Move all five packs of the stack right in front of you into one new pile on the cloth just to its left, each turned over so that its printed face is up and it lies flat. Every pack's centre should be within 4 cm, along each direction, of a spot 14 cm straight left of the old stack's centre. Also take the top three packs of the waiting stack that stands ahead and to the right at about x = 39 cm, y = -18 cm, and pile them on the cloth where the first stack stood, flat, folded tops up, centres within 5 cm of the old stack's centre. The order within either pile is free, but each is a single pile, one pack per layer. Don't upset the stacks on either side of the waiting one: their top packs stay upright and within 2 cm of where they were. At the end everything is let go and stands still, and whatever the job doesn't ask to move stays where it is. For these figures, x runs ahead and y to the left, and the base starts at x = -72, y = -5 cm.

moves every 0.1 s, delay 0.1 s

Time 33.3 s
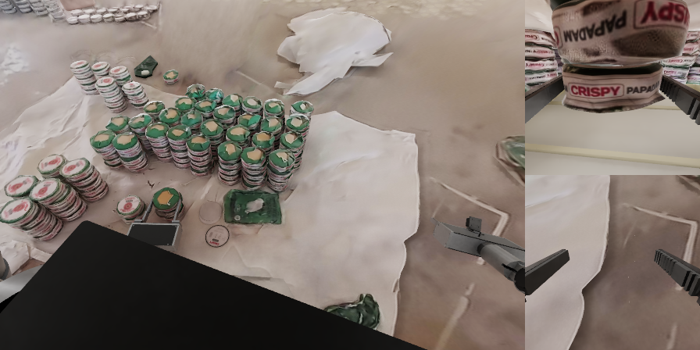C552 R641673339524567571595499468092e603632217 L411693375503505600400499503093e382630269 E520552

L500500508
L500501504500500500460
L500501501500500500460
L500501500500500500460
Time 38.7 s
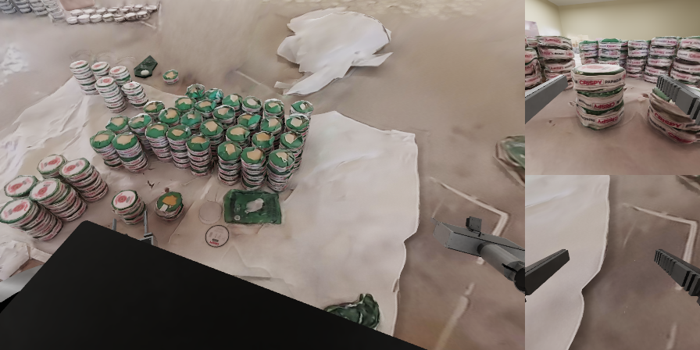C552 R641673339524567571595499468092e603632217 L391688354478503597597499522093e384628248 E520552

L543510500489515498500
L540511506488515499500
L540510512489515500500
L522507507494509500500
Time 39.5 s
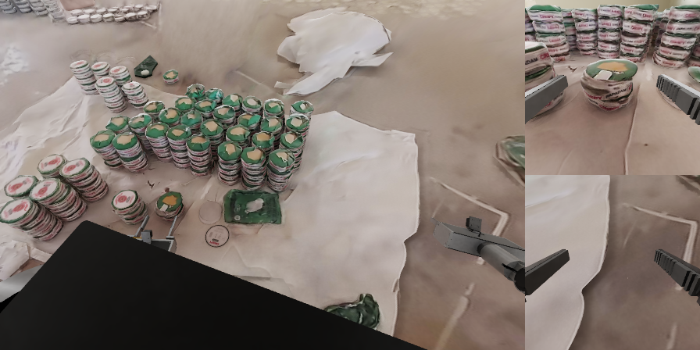C552 R641673339524567571595499468092e603632217 L411693357504521598600500497093e377625250 E520552

hold
L499508508504500500500
L499515516508500500500
L500516523508500501500
L501513527508500500500
L500510526506500500500
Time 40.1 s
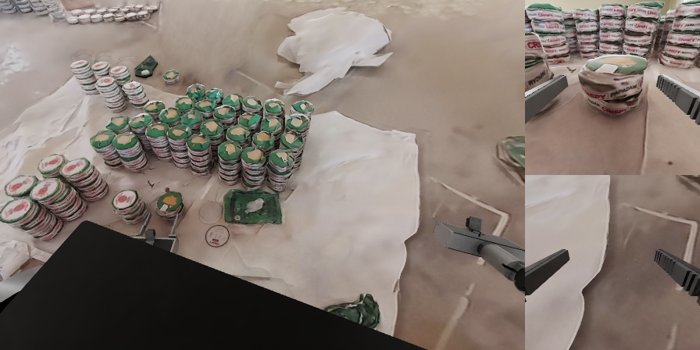C552 R641673339524567571595499468092e603632217 L409700365503510599600500497093e384630260 E520552

L502505527504500500500
L502502520
L501500515
L501500511
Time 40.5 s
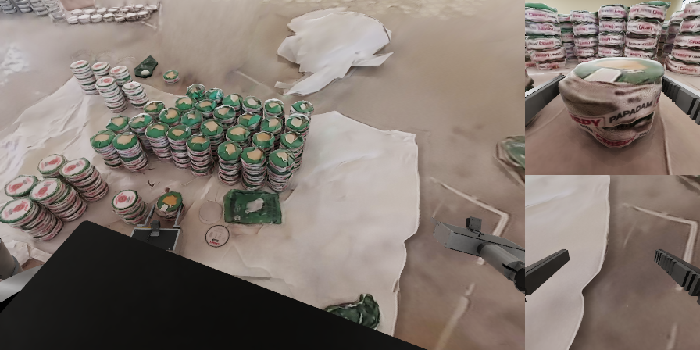C552 R641673339524567571595499468092e603632217 L410700374503506600600500497093e391633269 E520552

L501501508
L500500504500500500460
L500500502500500500460
L500501500500500500461
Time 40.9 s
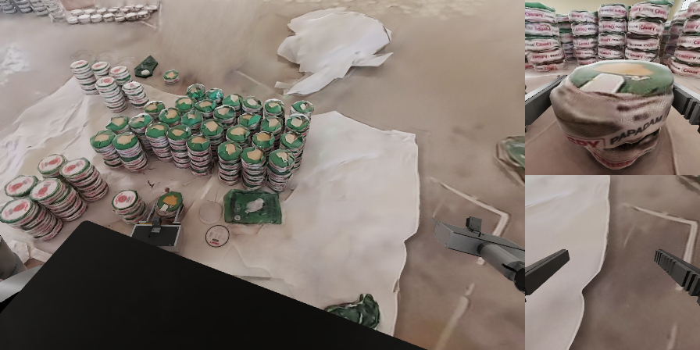C552 R641673339524567571595499468092e603632217 L410701376503506600600500497086e392633271 E520552

L501500500500500500461
L500500500500500500461
L500497500
L501494500
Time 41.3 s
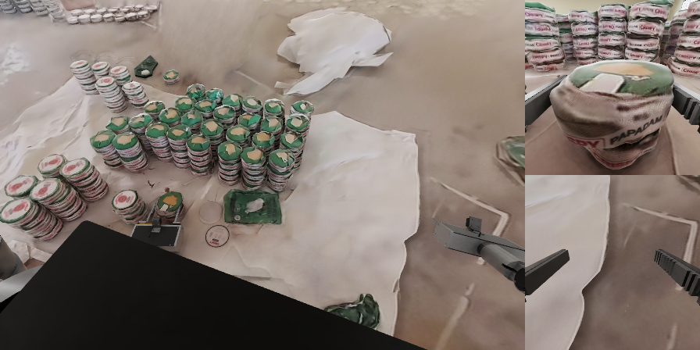C552 R641673339524567571595499468092e603632217 L411700376503507600600500497086e391632270 E520552

L500489500
L499484500
L499491499
L499500498
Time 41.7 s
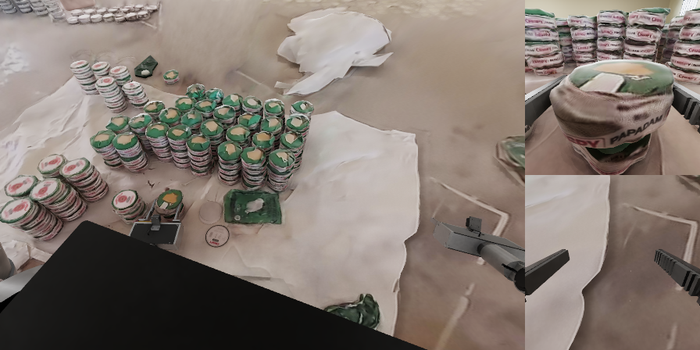C552 R641673339524567571595499468092e603632217 L411696376503507600600499497086e387631267 E520552

hold
hold
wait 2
L498488500500498487490
L496476500500497475490
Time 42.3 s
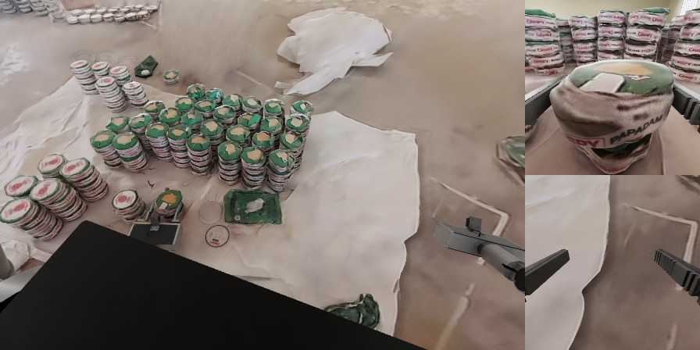C552 R641673339524567571595499468092e603632217 L411695376503507600600495498086e386631266 E520552

L491475498501496469490
L489475499501495465490
L488476499501495462490
L486477498502495459490
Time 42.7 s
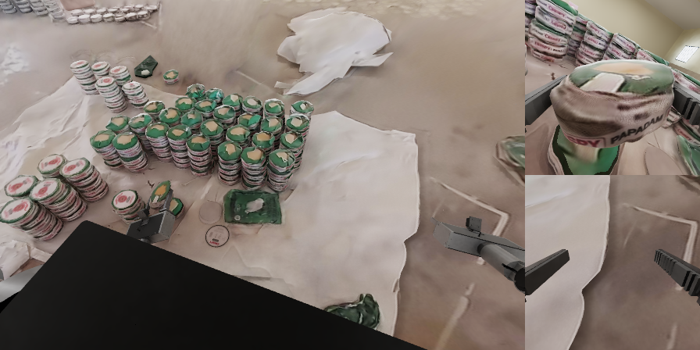C552 R641673339524567571595499468092e603632217 L407682376498505600581441504086e378627261 E520552

L484480498504495456490
L483482498504494455490
L482484499505494454490
L480487498506494454490
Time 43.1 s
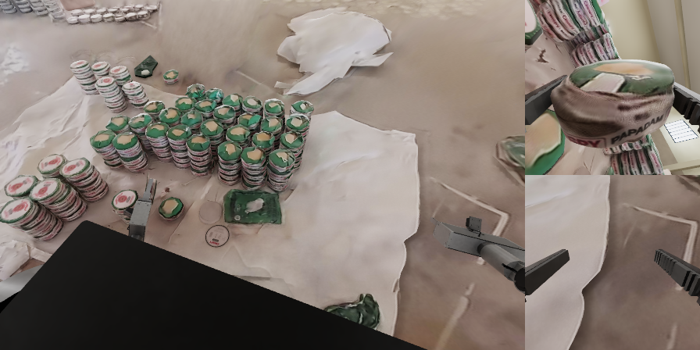C552 R641673339524567571595499468092e603632217 L401674375493502600531405504086e373625258 E520552

L479491498507494454490
L479494498508494453490
L479498499510495455490
L478501499511495456490
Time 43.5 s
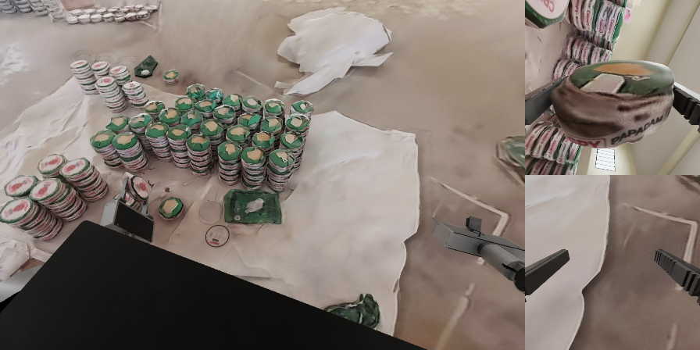C552 R641673339524567571595499468092e603632217 L392670375483499599459409492086e372624258 E520552

L479505499511495458490
L479507499511496460490
L480511499511497463490
L481513499511496466490
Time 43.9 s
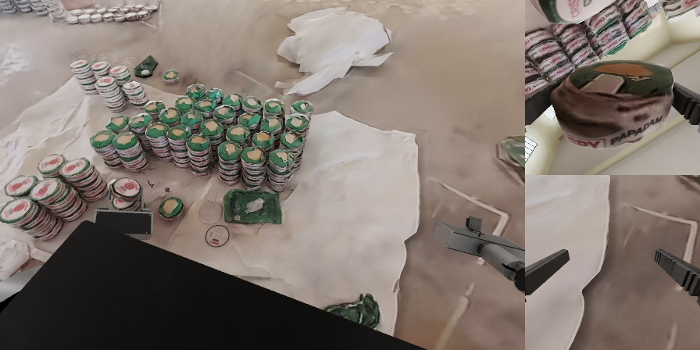C552 R641673339524567571595499468092e603632217 L381673374474495596412461474086e375626260 E520552

L483515499511497470490
L484517500510497473490
L492516500505499485490
L499514500501500497490
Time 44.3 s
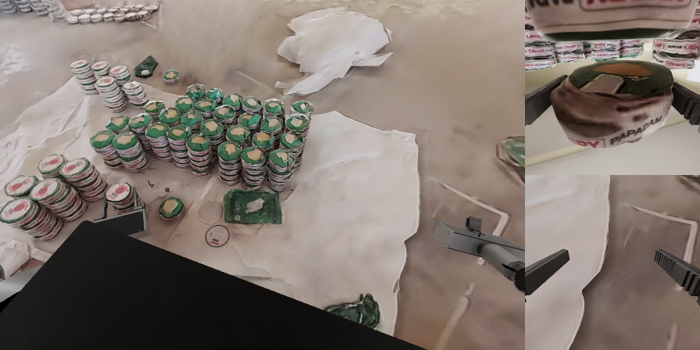C552 R641673339524567571595499468092e603632217 L374679374468493594405500467086e379628264 E520552

L500511500
L500507500
L500504500500500500514
L500502500500500500507
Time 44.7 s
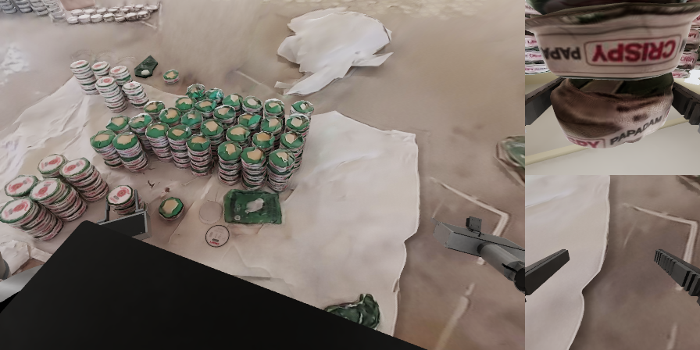C552 R641673339524567571595499468092e603632217 L375683374468494594405500468087e382629266 E520552

hold
hold
hold
hold
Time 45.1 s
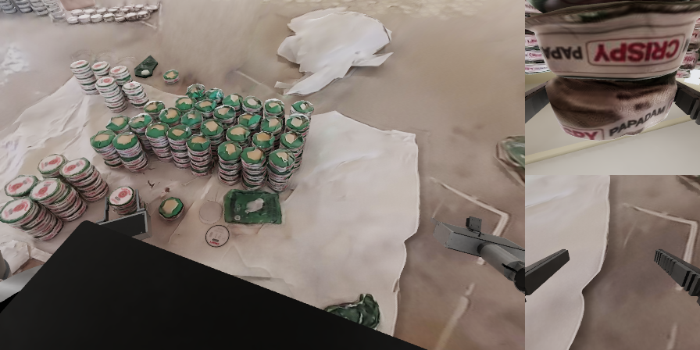C552 R641673339524567571595499468092e603632217 L375683374468493594405500467093e382629266 E520552

L502500495
L504500490
L507497479
L510494471
L512492464497499508500
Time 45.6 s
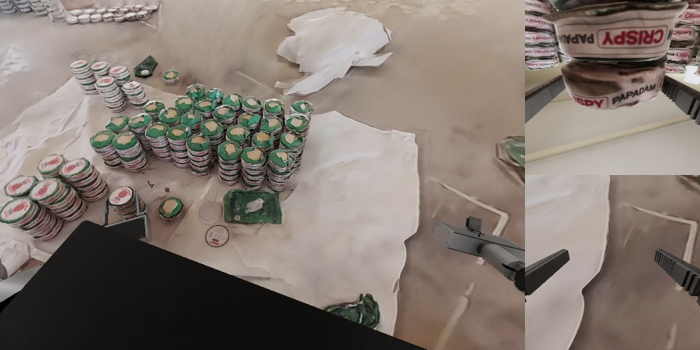C552 R641673339524567571595499468092e603632217 L378681366467493594405500467093e381628260 E520552

L513491459495499515500
L514494475491501522500
L514495495487503527500
L516495500486504532500
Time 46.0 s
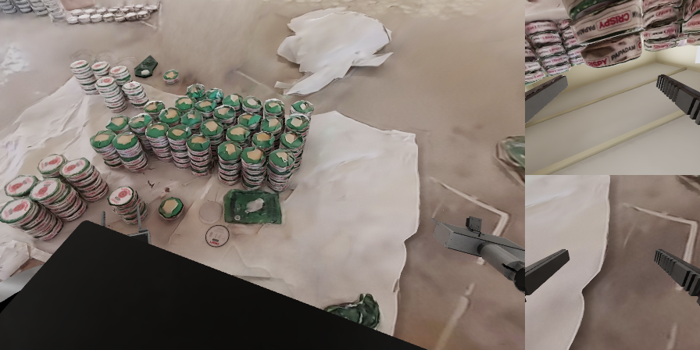C552 R641673339524567571595499468092e603632217 L383677356469494595409471469093e379626250 E520552

L518496501486505536500
L518500501485507539500
L519502501485508542500
L519505501485508546500
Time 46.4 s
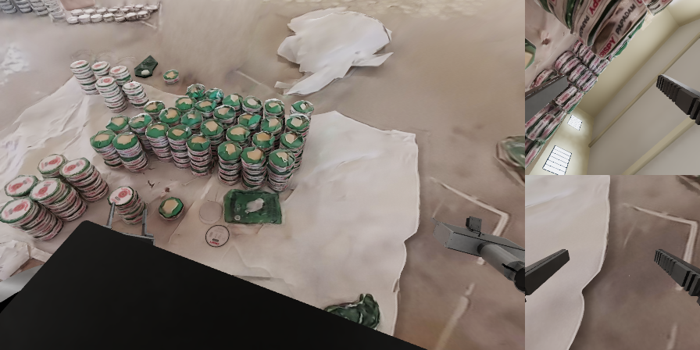C552 R641673339524567571595499468092e603632217 L391676357479501598440421488093e375623247 E520552

L520508501486509547500
L519511501488511548500
L518514501488512549500
L517517501490512549500
